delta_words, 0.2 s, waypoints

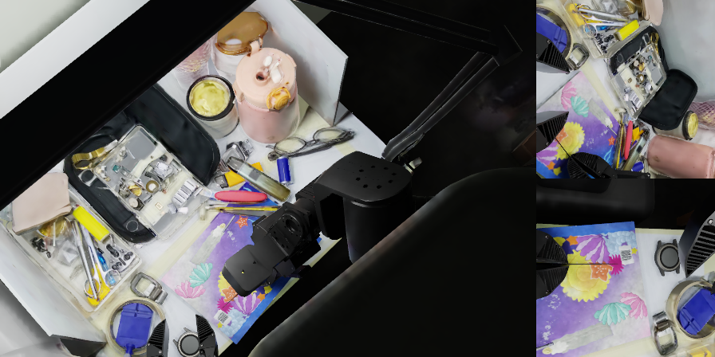R -13 980 88, -31 91 -28, -66 1 75, 2. L -121 912 5, -12 62 78, 99 0 15, 41. Camera 1007, 0 97 24, 100 0 0

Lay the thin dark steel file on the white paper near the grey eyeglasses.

R right 5 up 24 away 3 tipaway 0 close 2 L right 0 open 1
